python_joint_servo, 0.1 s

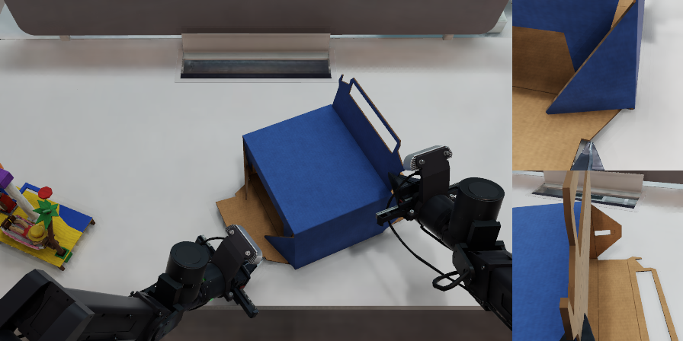R joints 2 85 43 19 -22 -5, 430 -222 156, 83 41 -39, 41 -91 -9, 2. L joints -36 103 33 41 16 10, 319 16 47, 51 -71 -48, -81 -59 1, 0. Camera -3 10 867, 53 1 -85, 1 -100 -1
right.servo_j([0.044, 1.489, 0.745, 0.338, -0.378, -0.080])
right.gripper.move(0.002)
left.servo_j([-0.631, 1.791, 0.584, 0.720, 0.276, 0.171])
left.gripper.move(0.000)

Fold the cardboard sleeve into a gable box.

right.servo_j([0.044, 1.489, 0.745, 0.337, -0.379, -0.080])
right.gripper.move(0.000)
left.servo_j([-0.769, 1.845, 0.588, 0.773, 0.083, 0.065])
